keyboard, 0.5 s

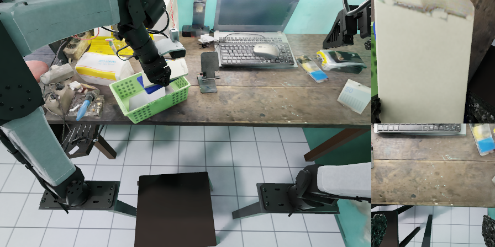R 360 251 355, -1 89 46, 100 2 -1, 94. L -78 414 424, 26 96 12, 41 1 -91, 71. Camera 548, 0 86 51, 100 0 0

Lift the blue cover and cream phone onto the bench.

L> d56 f2 s7 e5 x11
